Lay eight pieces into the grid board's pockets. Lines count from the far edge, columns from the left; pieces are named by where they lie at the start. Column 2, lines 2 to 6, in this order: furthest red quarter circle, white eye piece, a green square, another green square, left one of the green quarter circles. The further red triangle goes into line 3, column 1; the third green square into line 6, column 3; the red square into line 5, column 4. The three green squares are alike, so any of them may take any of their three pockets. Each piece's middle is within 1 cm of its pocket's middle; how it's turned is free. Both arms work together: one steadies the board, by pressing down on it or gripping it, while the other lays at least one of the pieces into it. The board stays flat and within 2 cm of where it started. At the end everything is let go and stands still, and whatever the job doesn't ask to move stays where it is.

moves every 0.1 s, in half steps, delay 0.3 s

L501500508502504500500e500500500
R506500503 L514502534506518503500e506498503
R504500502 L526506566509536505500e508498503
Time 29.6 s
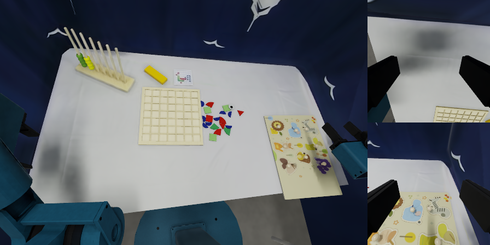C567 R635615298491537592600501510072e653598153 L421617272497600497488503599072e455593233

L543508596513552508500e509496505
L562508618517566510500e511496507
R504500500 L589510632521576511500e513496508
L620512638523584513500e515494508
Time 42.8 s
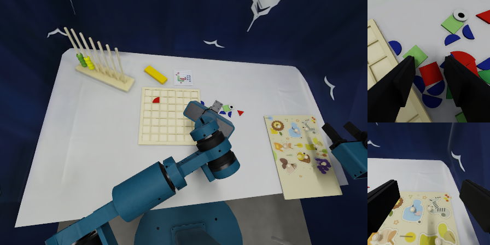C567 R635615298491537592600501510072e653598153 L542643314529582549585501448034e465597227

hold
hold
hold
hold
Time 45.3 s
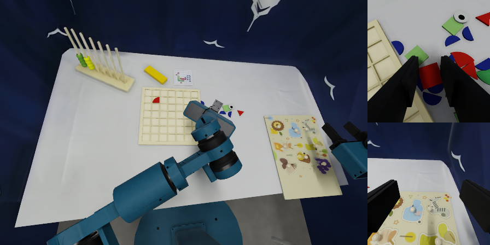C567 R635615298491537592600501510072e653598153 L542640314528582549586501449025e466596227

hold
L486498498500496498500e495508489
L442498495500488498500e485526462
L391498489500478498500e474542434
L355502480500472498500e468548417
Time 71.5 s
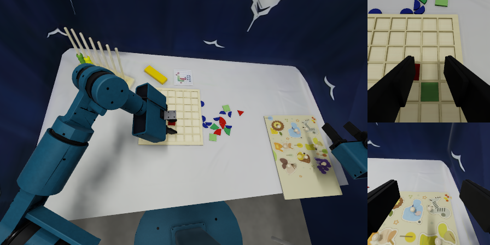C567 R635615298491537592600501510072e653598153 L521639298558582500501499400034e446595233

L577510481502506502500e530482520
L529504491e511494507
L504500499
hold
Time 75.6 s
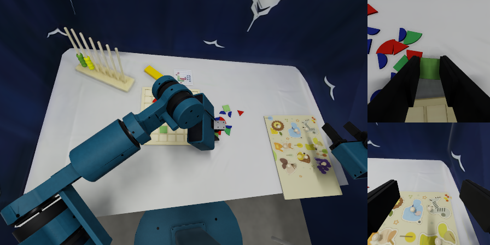C567 R635615298491537592600501510072e653598153 L545639294557582497495500400023e451589241

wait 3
L491498505e498502498
L465494520502498500500e493508491
L433490538502494498500e486514482
L402490546500490498500e483520476
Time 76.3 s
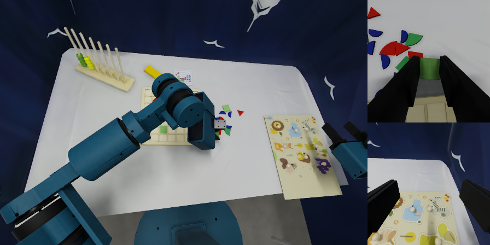C567 R635615298491537592600501510072e653598153 L544639294557582497495500400023e450589241

L375494547500486498500e482524470
L362502538500486498500e480526465
L360508525498486500500e484522466
L372512508498488502500e488520468
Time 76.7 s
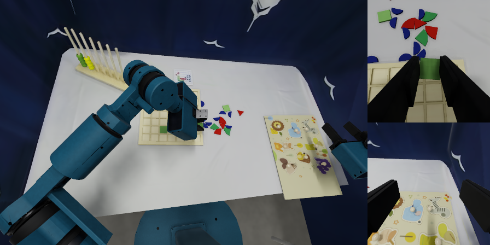C567 R635615298491537592600501510072e653598153 L520637304558582502502502400023e447593236

L397510500498490500500e489516472
L438508498498492500500e494510483
L478504499e499504494
hold
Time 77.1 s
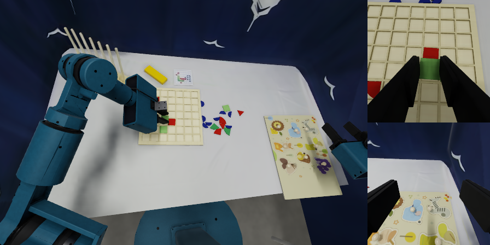C567 R635615298491537592600501510072e653598153 L497639306557582506509501400023e445596231

hold
hold
hold
L500508500e498502498
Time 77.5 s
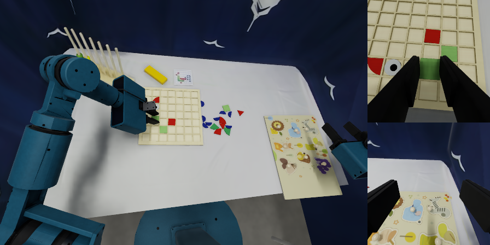C567 R635615298491537592600501510072e653598153 L494639306557582506511500401023e444597229

L500524500e499504496
L498526498e499504494
L498514498e498502498
hold
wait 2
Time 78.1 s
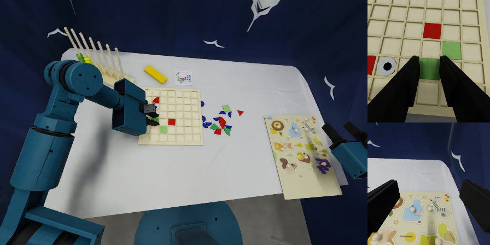C567 R635615298491537592600501510072e653598153 L493643306557582506511500401023e444598229

hold
L500500500500502500508
L500500500500502500508
hold
hold
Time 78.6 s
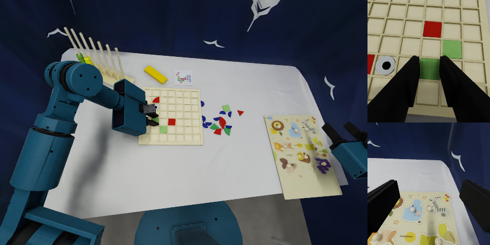C567 R635615298491537592600501510072e653598153 L493643306557582506510500401027e444598229

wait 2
L500492500
L500482500
L500476500
L500474500e475496507
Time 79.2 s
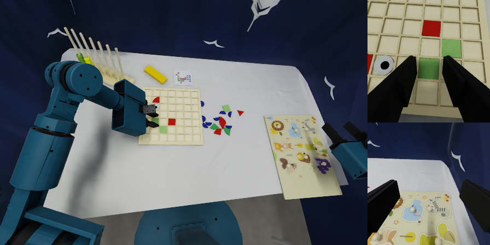C567 R635615298491537592600501510072e653598153 L493643306557582506510500401031e443597229

L502478502e469496508
L498490502
hold
hold
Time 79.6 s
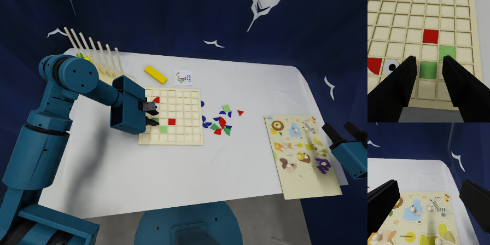C567 R635615298491537592600501510072e653598153 L493638306557582506510500401031e441597230

hold
L508500501e502498502
L536500500500508498500e510492513
L568500500499518494500e519482528
L595500502499524492500e527470542
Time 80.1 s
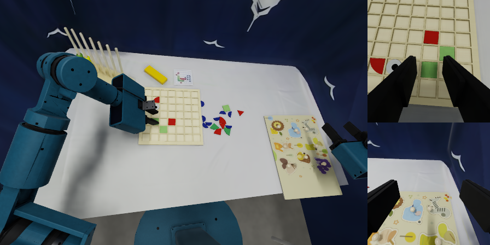C567 R635615298491537592600501510072e653598153 L494637306557582506510500401031e441595232

L611498499499528494500e534462551
L618500490499530496500e540454555
L616502488499530496500e544448556
L607506485500528498500e548442554
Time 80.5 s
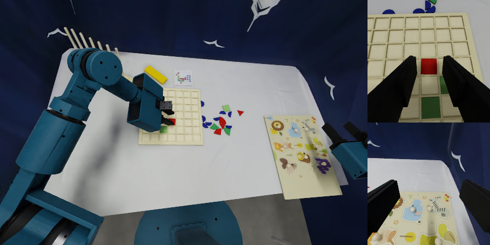C567 R635615298491537592600501510072e653598153 L513638306561579495493499400031e445590239

L592508485500524502500e546440550
L576508491501522504500e547434548
L555512493503518506500e544438540
L538512501503512506500e539446531
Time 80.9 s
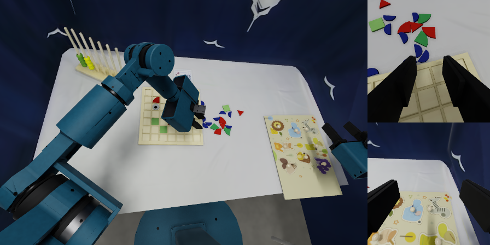C567 R635615298491537592600501510072e653598153 L536639303560578482473499404031e455578250

L526508503503510506500e533452524
L511508505503506506500e524464517
L505502505e511480509
Le503494504
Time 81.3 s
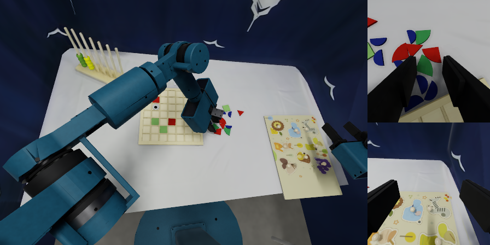C567 R635615298491537592600501510072e653598153 L546642303554581478462499407031e463567258

hold
hold
hold
hold
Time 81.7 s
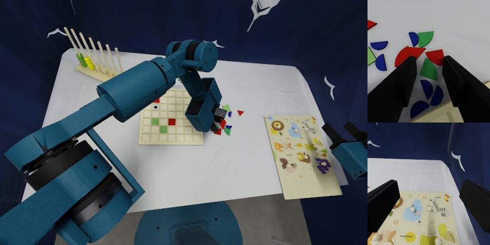C567 R635615298491537592600501510072e653598153 L547642303553582478462500408031e465563259

L502502500
L502504500
L502504498
L502504498
L502506498
L502506498
L502504498
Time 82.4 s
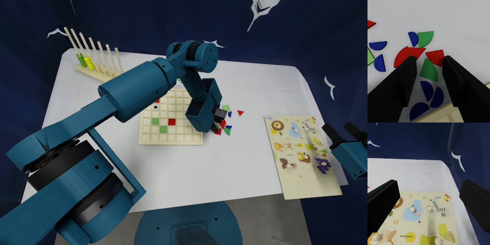C567 R635615298491537592600501510072e653598153 L547643303553582478461500408031e466563259

Le497492506
Le497492506
hold
hold
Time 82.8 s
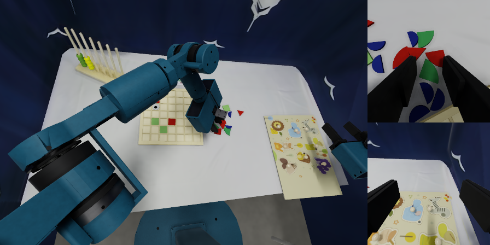C567 R635615298491537592600501510072e653598153 L548643302553582477461500408031e466563259

hold
hold
hold
L496502501
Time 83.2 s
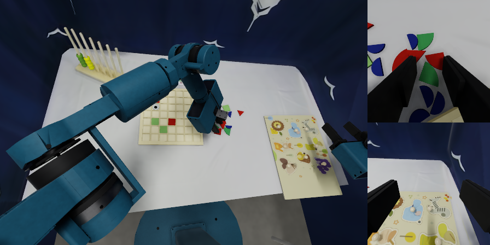C567 R635615298491537592600501510072e653598153 L548643303553582478461500408031e466562260

L491502505
L496504503
L498506500
L500504500
L500504500
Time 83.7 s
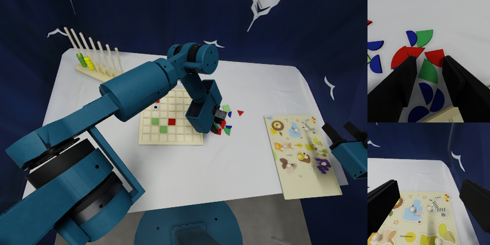C567 R635615298491537592600501510072e653598153 L547644303552582478461500408031e466562260

L500502500500500500487
L500502500500500500487
L500502500500500500494
hold
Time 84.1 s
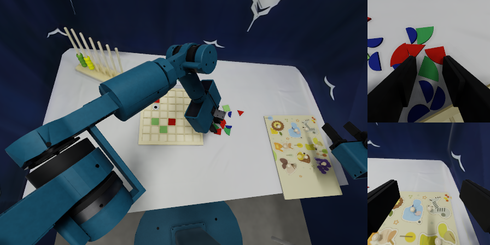C567 R635615298491537592600501510072e653598153 L547644304553582478461500408024e466562260

hold
hold
L500492498500500502506
L500484498
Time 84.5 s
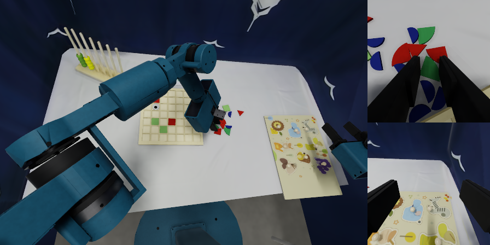C567 R635615298491537592600501510072e653598153 L547644304553582478461500408022e466562260

L502478500
L500476502
L500478502
L500488500
L498498500
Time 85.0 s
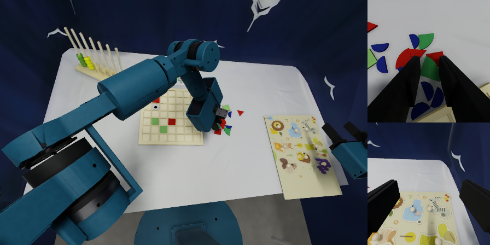C567 R635615298491537592600501510072e653598153 L547640303553582478461500408022e465562260

hold
hold
hold
hold
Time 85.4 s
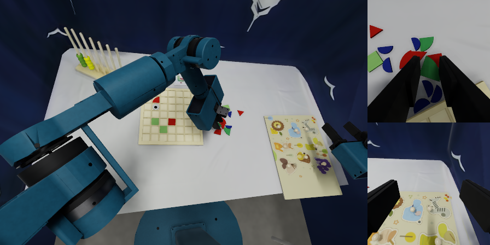C567 R635615298491537592600501510072e653598153 L547639303553582478461500408022e463563260

L500500498e496506498
L503498492499498496500e491520489
L504496486497496494500e484538480
L500494482499492494500e480554469
L490492485499488492500e475568457
L475492491499484492500e474572446
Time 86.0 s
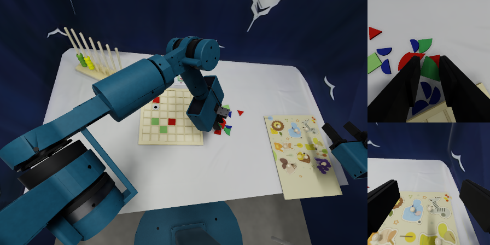C567 R635615298491537592600501510072e653598153 L547638302554581478462500407022e462567258

L458494499499476494500e473576438
L437494504499470494500e473578428
L412500509500464498500e471576422
L392506509500458502500e472570418
